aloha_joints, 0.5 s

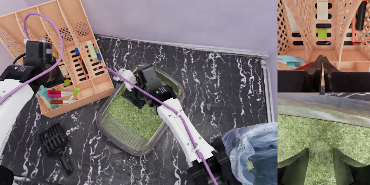R joints 33 143 124 -39 -21 -29, 460 52 44, 21 57 -80, 94 -35 -1, 48. L joints 3 113 94 -43 -15 -24, 460 360 121, 44 27 -85, 52 -86 0, 0. Camera 229 2 775, 33 5 -94, 15 -99 0
[0.057, 1.969, 1.648, -0.754, -0.253, -0.423, 0.00, 0.581, 2.502, 2.167, -0.684, -0.374, -0.509, 0.55]

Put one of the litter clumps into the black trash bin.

[0.057, 1.969, 1.648, -0.754, -0.253, -0.423, 0.00, 0.573, 2.138, 2.106, -0.802, -0.238, -0.263, 0.05]
